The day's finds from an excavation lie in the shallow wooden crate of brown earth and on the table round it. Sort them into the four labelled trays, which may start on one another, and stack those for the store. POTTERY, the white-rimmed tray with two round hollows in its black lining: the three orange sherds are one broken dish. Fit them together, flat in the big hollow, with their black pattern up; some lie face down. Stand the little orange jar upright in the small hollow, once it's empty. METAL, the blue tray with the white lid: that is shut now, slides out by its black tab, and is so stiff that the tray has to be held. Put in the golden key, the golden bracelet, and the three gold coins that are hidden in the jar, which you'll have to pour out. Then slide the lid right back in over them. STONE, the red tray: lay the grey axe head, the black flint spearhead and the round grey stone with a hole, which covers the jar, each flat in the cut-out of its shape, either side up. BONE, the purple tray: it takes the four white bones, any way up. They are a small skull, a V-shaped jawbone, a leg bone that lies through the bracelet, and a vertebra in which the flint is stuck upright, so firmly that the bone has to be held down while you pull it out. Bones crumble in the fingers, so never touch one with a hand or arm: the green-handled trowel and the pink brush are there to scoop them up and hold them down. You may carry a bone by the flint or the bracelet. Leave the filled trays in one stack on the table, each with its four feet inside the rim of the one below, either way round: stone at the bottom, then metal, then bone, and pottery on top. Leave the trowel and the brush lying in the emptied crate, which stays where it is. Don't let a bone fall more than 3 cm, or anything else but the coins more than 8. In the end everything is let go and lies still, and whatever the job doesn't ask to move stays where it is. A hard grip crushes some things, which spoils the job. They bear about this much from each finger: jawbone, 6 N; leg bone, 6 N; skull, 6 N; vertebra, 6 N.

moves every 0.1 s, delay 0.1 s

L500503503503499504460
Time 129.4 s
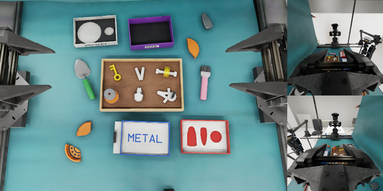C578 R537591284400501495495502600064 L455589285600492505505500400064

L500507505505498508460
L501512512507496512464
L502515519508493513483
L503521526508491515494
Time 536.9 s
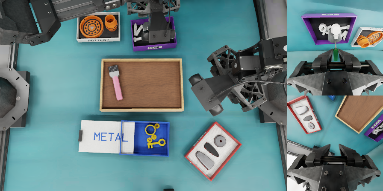C578 R550636284500600497450502587032 L507651351493596528401495491018

L499501500501500500490
L500501499503500501490
L501501497507501501490
L502502496510501501490
L502503494511501501490
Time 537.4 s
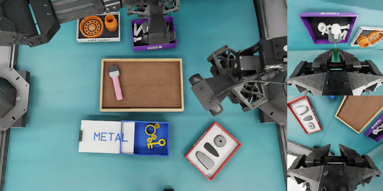C578 R550636284500600497450502587032 L506651351491594533401494490018

L501505495512501501490
L501504496512501501490
L502501495513501501490
L501498495513501502490
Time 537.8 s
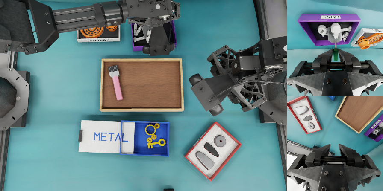C578 R550636284500600497450502587032 L507653349491588546401495489018

L500494495512501502490
L501493494512501502490
L501493495513501501490
L500492496513501502490
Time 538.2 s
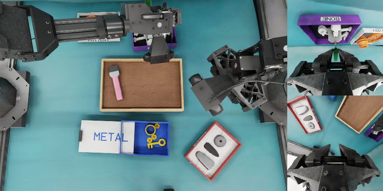C578 R550636284500600497450502587032 L507651347489580559401495489018

L500493497512501502490
L498494504510500502490
L497496509508500502490
L498497512505500501490
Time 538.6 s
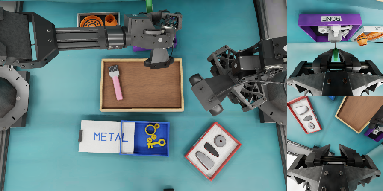C578 R550636284500600497450502587032 L508648346489572568401496489018

L497499515503500501490
L496501517
L495501520502499501490
L495500519
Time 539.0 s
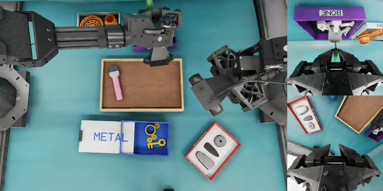C578 R550636284500600497450502587032 L507647350489570571401496489018

L496500518
L498498517500500501490
L498494516498500501490
L499493516493499500490
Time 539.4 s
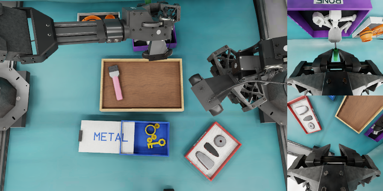C578 R550636284500600497450502587032 L506646353489570571401495489018

L498495516489499499490
L497497516487499498490
L497498515487499498490
L497497514487499499490
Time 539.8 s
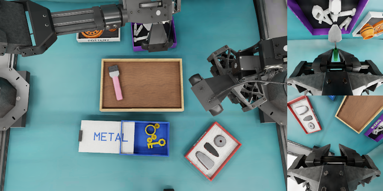C578 R550636284500600497450502587032 L506645356490579561401495490018

L498498511490499499490
L499502509492499499490
L499506509492499500490
L498508507494499501490
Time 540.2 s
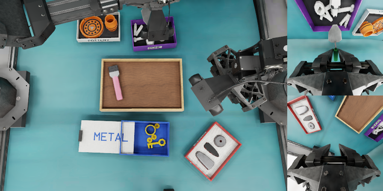C578 R550636284500600497450502587032 L506642358492586551401496491018

L497510506497499501490
L498511506
L499510504
L498510504
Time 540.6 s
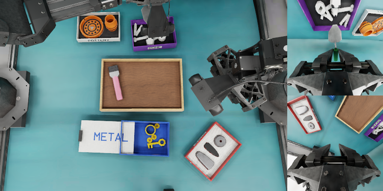C578 R550636284500600497450502587032 L506641359492587548401497490018

L498510504
L498508504
L498506503
L499502502
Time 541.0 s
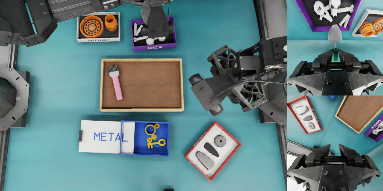C578 R550636284500600497450502587032 L506643360491587548401496490018

hold
hold
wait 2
L501498498499501501490
L502495496
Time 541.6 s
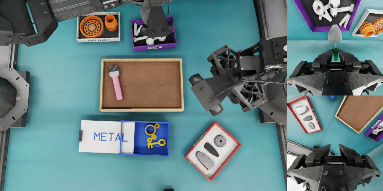C578 R550636284500600497450502587032 L506644360491588548401495490018

L503495487497504501490
L504496477494508502490
L506498464491513502490
L506497455490515502490
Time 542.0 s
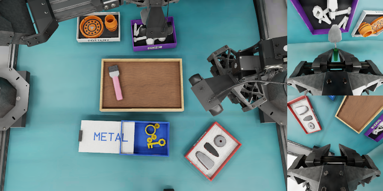C578 R550636284500600497450502587032 L506645357491590543400492496018

L506493463493512501490
L506495462492512501490
L505497460491514502490
L503496467492511501490
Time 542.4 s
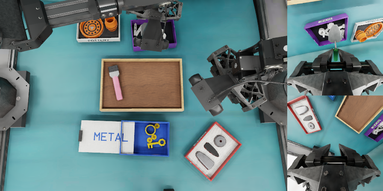C578 R550636284500600497450502587032 L508646344494594535401489512018

L504497463492512501490
L504498458491514502490
L505497464493512501490
L504497462492513502490
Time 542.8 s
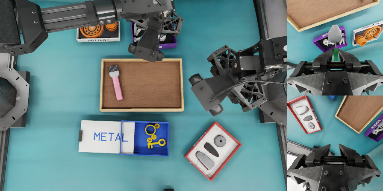C578 R550636284500600497450502587032 L509648333495596526405488528018

L504498458490515502490
L503497464492512502490
L503497463492512502490
L503498458490514503490
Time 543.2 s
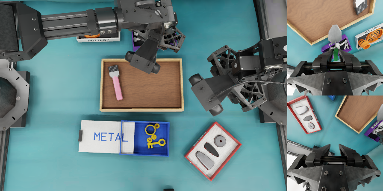C578 R550636284500600497450502587032 L510650322496598517411488543018

L501498464492512502490
L502500461492512503490
L502501460491513503490
L502500465492512503490
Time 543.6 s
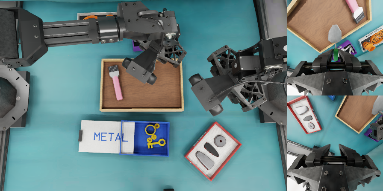C578 R550636284500600497450502587032 L511650310494599508418490557018

L503504468493510502490
L502508472494509503490
L502510474494508503490
L501508479495506502490
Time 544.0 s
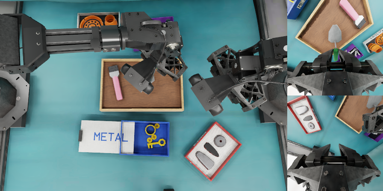C578 R550636284500600497450502587032 L511651301492600502426493567018

L501508482496505502490
L500508486497504501490
L500509488498503501490
L499509488498502501490
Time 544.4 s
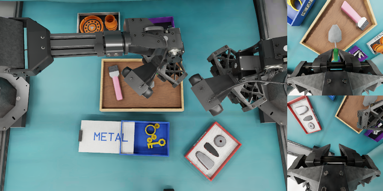C578 R550636284500600497450502587032 L512654298492600499430495571018

L498511488498502502490
L497511489498502502490
L496512491498502503490
L496509492499502502490
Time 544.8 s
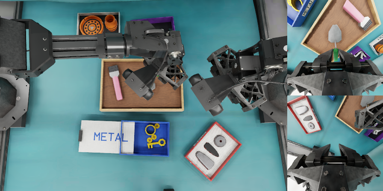C578 R550636284500600497450502587032 L513655296492600498430496572018

L496507493
L496505492
L496503493
L496503492
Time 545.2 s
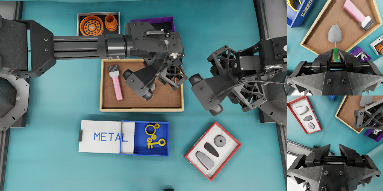C578 R550636284500600497450502587032 L513656296492600498431496572018

L496503493
L497502494
L499501496
L500500498
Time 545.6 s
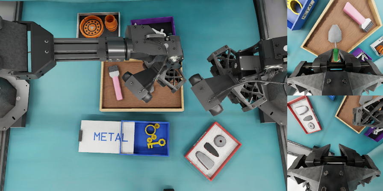C578 R550636284500600497450502587032 L512657295490600498432495573018

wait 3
L499503501
L500506500
L500505501
L500506500
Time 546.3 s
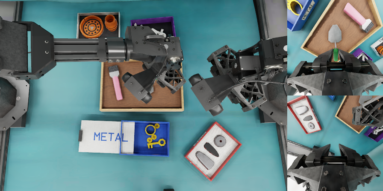C578 R550636284500600497450502587032 L512658294490599497432495573018

L500507500
L500507500
L500505500
L500504500
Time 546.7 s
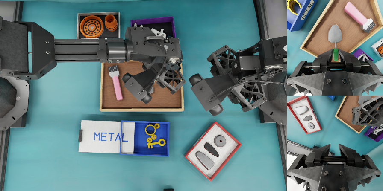C578 R550636284500600497450502587032 L512659294490600497432495573018

L500503500
L500502500
L500502501
L500502500
hold
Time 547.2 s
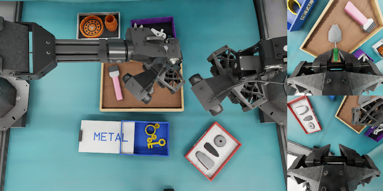C578 R550636284500600497450502587032 L511660294490599497432495573018

hold
L501500500500500500514
L500500500500500500514
L500500500500500500512
